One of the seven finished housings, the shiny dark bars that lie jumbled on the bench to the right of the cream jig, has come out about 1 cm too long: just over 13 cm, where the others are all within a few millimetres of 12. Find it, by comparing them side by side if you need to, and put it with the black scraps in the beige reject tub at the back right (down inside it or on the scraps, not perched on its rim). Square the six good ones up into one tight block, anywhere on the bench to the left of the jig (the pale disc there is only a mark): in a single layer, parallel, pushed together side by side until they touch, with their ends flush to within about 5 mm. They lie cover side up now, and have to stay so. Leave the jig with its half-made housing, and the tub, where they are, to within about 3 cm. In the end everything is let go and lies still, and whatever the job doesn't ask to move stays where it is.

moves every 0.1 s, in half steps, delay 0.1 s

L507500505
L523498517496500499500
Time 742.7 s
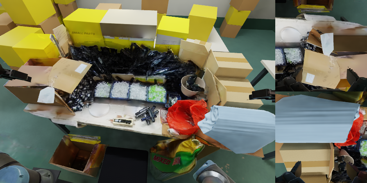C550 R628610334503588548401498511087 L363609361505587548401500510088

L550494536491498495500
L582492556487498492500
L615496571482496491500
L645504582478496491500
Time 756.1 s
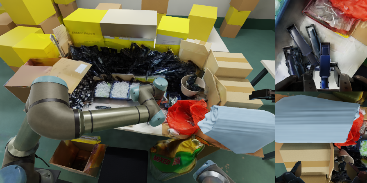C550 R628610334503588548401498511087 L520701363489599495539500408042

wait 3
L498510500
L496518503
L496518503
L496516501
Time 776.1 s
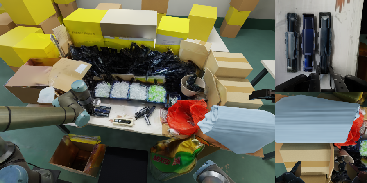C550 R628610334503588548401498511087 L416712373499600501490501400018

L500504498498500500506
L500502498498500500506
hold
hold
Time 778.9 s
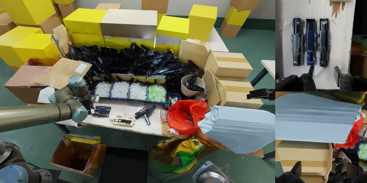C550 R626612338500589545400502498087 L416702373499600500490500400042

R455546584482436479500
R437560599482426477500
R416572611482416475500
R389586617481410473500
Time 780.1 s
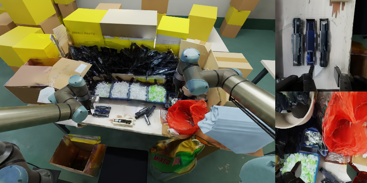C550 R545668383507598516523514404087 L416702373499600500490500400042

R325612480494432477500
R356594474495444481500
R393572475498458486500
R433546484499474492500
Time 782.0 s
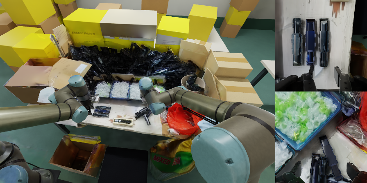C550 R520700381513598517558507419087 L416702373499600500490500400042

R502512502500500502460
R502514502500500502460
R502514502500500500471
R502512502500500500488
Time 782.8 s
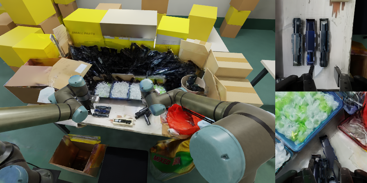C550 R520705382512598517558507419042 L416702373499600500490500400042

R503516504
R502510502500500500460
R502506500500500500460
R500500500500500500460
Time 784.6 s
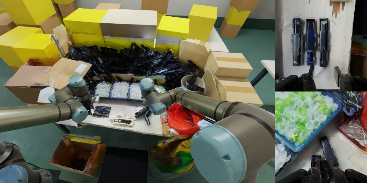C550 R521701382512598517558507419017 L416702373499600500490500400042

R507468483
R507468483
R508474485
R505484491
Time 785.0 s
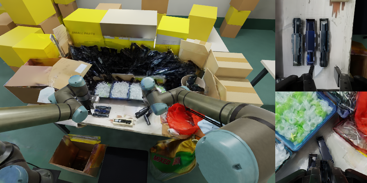C550 R522697379512598517558507419017 L416702373499600500490500400042

R501492496
R500496500
R500496500
hold
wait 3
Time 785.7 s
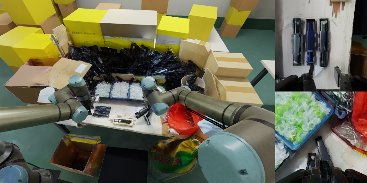C550 R522696378512598517558507419017 L416702373499600500490500400042

hold
R510492511498502500490
R535472539496510503490
R575440579495522505490
R621410612493532507490
R664382628493540507490
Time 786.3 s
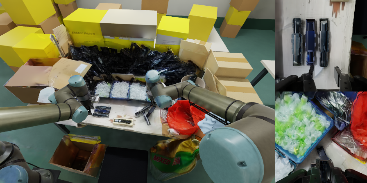C550 R537685393511599512546506411017 L416702373499600500490500400042

R701360628491546509490
R727344612492550511490
R742334585492552513490
R741338552492550513490
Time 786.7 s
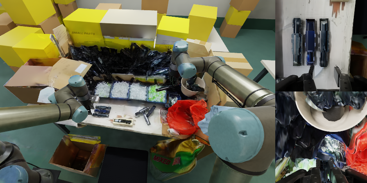C550 R572661410507600505520503402017 L416702373499600500490500400042

R727346524494546513490
R695368501496540511490
R650400488497532509490
R593434487499520504490
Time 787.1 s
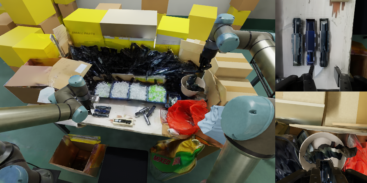C550 R610635412501600500492500400017 L416702373499600500490500400042

R542470495500508502490
R510492498
R500500502
hold
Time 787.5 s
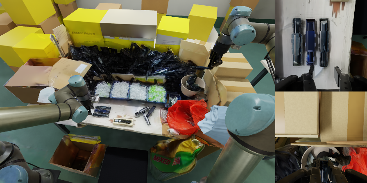C550 R613632411500600500490500400017 L416702373499600500490500400042

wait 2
R500530502497500492490
R498590498495500470490
R493640493494500452490
R490628489497500454490
R495564493498500474490
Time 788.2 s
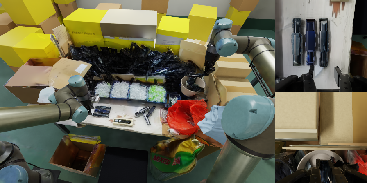C550 R612651411522597498491500400017 L416702373499600500490500400042

R500520498499502492490
R500504500
hold
hold
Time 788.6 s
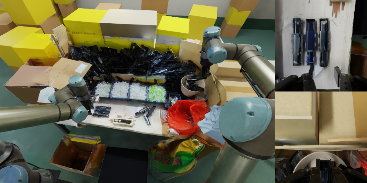C550 R612653410526597498490500401017 L416702373499600500490500400042

hold
R500514500
R500524500
R500528500
R500522500
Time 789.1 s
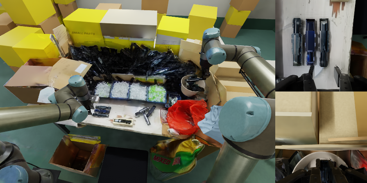C550 R612656410526597497490500401017 L416702373499600500490500400042

R500518500
R500516500
R500516500
R500510500500500500514
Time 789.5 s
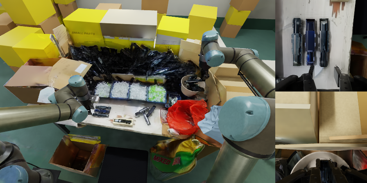C550 R612659410526597497490500401017 L416702373499600500490500400042

R500506500500500500512
R500502500500500500512
R500502500500500500506
R500500498
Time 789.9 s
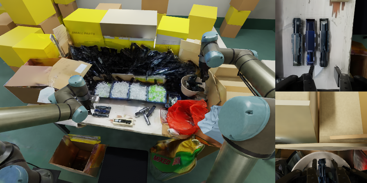C550 R612659410526597497490500401029 L416702373499600500490500400042

hold
hold
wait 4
R498486500
R494476501
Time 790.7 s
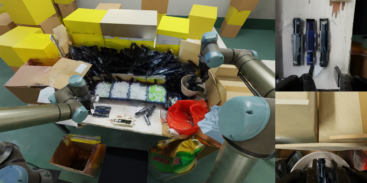C550 R612659410526597497490500401029 L416702373499600500490500400042

R494472501
R492472501500500500515
R492470501500500500515
R490466502500500500514
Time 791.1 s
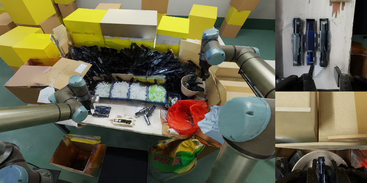C550 R611654410526597497490500401041 L416702373499600500490500400042

R492474501
R496486501
R498496502
hold
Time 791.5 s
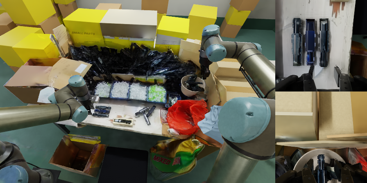C550 R610651410526597497490500401044 L416702373499600500490500400042

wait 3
R481482497502500510500
R441438487503500530500
R405394477506500548500
R411390478505500546500
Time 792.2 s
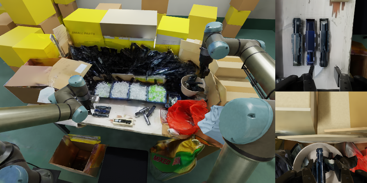C550 R601642409511599498490499401044 L416702373499600500490500400042

R451438486504500524500
R487480496501500508500
hold
hold
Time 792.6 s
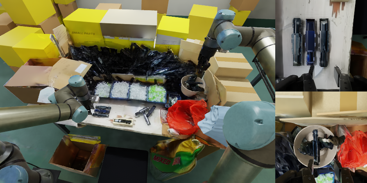C550 R595635407500600500490500401044 L416702373499600500490500400042

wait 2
L507498505
L530496513500494500500
L565494526500486500500
L601492534500478500500
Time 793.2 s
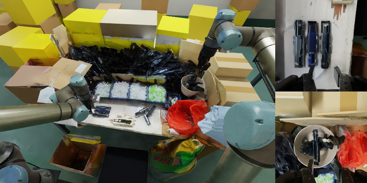C550 R595634407500600500490500401044 L423701376499600500496500400042

L628492540500472498500
L652492540500466498500
L672496537498462498500
L689498528498460500500
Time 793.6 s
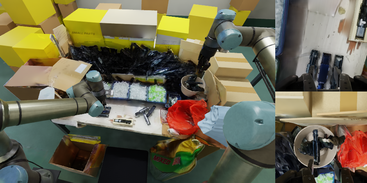C550 R595634407500600500490500401044 L446700382500600500514500401042

L695502517498460500500
L693506505498460500500
L685512495498462498500
L672514485498464498500
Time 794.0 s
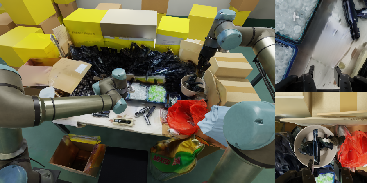C550 R595634407500600500490500401044 L481701384500600498538498407042

L652516478498468500500
L628514477498472500500
L596514479498478500500
L558508485500486500500
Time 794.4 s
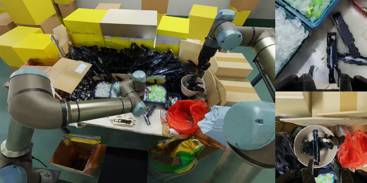C550 R595634407500600500490500401044 L506703380501600498555497416042

L525504492
L506502499
hold
hold
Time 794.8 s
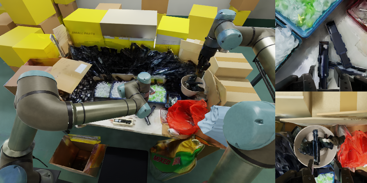C550 R595634407500600500490500401044 L508704379501600498556498417042

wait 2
L500510502
L498518502
L498522502
L496522503
L498522500
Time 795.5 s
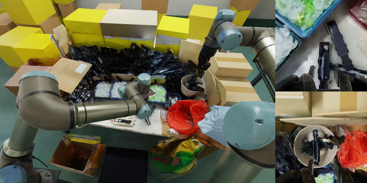C550 R595634407500600500490500401044 L508707380501600498556498417042

L498516500
L498514498
L498512500
L498510500498502500460
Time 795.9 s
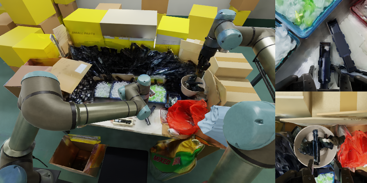C550 R595634407500600500490500401043 L508709380501600498556498417041

L498506500498502500460
L498502500498500500460
L500500500500500500475
L500500500500500500482
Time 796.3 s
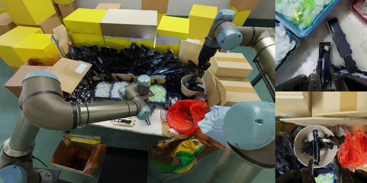C550 R595634407500600500490500401043 L508710380501600497556497417018

L500500500500500500483
L500500500500500500483
hold
hold
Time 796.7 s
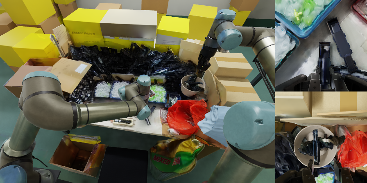C550 R595634407500600500490500401043 L508710380501600497555497417018

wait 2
L500488500
L500476500
L500466500
L502472500
L500478500
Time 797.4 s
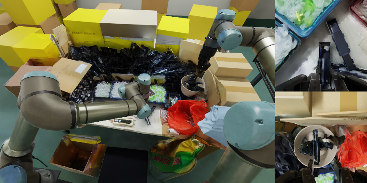C550 R595634407500600500490500401043 L508706380500600497555497417018

L502480500
L502482500
L502488502
L500494500
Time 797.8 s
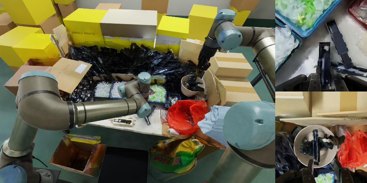C550 R595634407500600500490500401043 L508704380500600497555497417018

L502494500
L500494500
hold
hold
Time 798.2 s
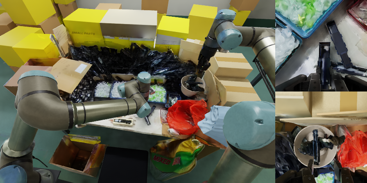C550 R595634407500600500490500401043 L508703380501600497555497417018

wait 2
L490500500
L462498500500510500490
L421494500502520500490
L378492499502532500490
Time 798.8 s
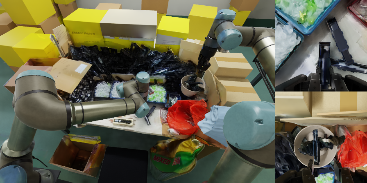C550 R595634407500600500490500401043 L502703379501600497551497414018

L347492492502538500490
L321496482502546500490
L307500470502548500490
L299506459502550500490
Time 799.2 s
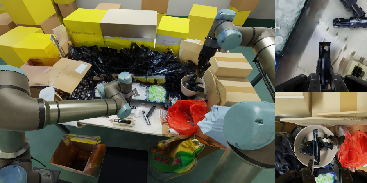C550 R595634407500600500490500401043 L472702376500600498526498403018

L304510450502548500490
L319514444502544500490
L345516444502538500490
L381516452502530500490
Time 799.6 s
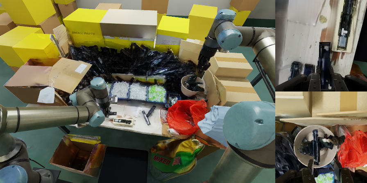C550 R595634407500600500490500401043 L439704367500600499498499400018

L424510470502520500490
L466506487500508500490
L491502497
hold
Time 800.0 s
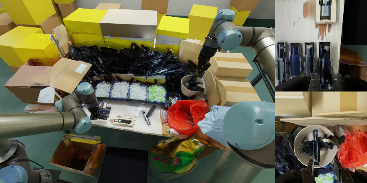C550 R595634407500600500490500401043 L429706363500600500490500401018

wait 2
L500514500
L500524500
L500532500
L499526504
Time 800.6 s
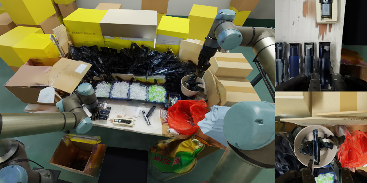C550 R595634407500600500490500401043 L430709363500600500490500401018

L500522510
L499514520
L502508528
L503502532
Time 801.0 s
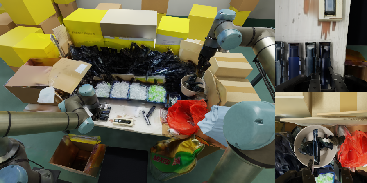C550 R595634407500600500490500401043 L430712366500600500490500401018

L503502530
L502502528
L501504518
L500502512
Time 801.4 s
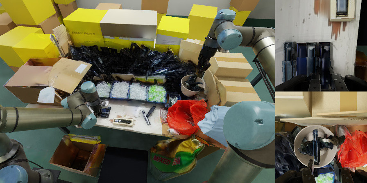C550 R595634407500600500490500401043 L430712371500600500490500401018

L499502508
L501500508
hold
L500502500500500502514
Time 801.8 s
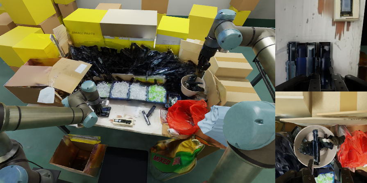C550 R595634407500600500490500401043 L430712372500600500490500401018

L500502500500500502506
L500502500500500502506
hold
hold
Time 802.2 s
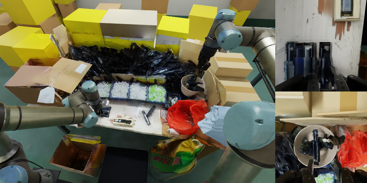C550 R595634407500600500490500401043 L430712372499600500490500401023

hold
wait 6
L500488500
L500476500
L500464500
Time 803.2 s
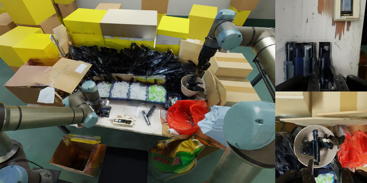C550 R595634407500600500490500401043 L430711372499600499490499401023

L500464502
L504466501502500498518
L508468501502500498518
L508478499502500498517
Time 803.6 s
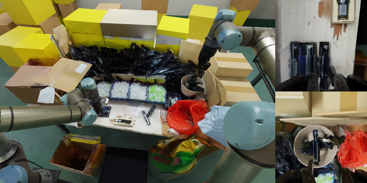C550 R595634407500600500490500401043 L431705372500600500490500401039

L504488499500500500505
hold
hold
hold
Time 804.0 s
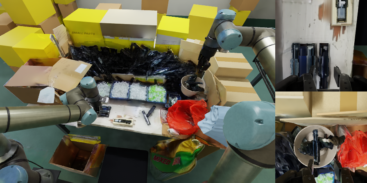C550 R595634407500600500490500401043 L431704372499600500490500401042

hold
L507498503
L522496509500494500500
L543494517498486500500
L567494524498478500500
L588494530496472503500
